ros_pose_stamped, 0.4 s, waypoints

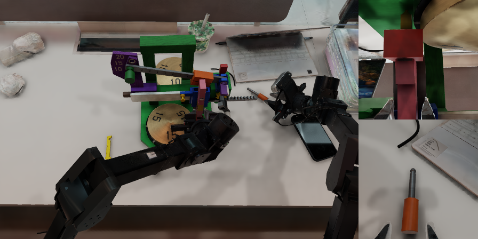R 579 -252 28, 49 66 -58, 82 -57 4, 30. L 455 -25 112, 85 12 -51, -14 99 0, 23. Camera 17 -5 862, 48 4 -88, 11 -99 1
right_pose: {position: {x: 0.5794, y: -0.2520, z: 0.0281}, orientation: {x: -0.784, y: -0.417, z: -0.415, w: 0.198}}
right_gripper: {position: 0.0305}
left_pose: {position: {x: 0.4549, y: -0.0252, z: 0.1116}, orientation: {x: -0.062, y: 0.868, z: 0.033, w: 0.492}}
left_gripper: {position: 0.0232}

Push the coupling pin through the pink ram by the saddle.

right_pose: {position: {x: 0.5876, y: -0.2437, z: 0.0152}, orientation: {x: -0.789, y: -0.410, z: -0.415, w: 0.195}}
right_gripper: {position: 0.0309}
left_pose: {position: {x: 0.4550, y: -0.0252, z: 0.1117}, orientation: {x: -0.063, y: 0.868, z: 0.033, w: 0.492}}
left_gripper: {position: 0.0224}
